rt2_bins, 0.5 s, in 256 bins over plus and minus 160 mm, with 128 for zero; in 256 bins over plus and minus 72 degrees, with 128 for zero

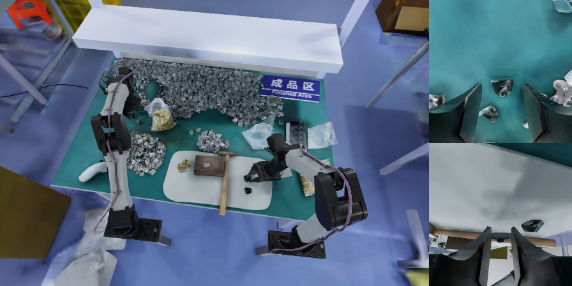R 239 -139 27, -5 31 -95, -96 -26 -4, 25. L 518 450 15, 14 38 -91, 93 -38 -2, 53. Camera -86 0 929, 46 3 -89, 9 -100 1

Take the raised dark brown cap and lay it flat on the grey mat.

0 127 127 124 127 129 128 213 125 128 113 127 131 128 107
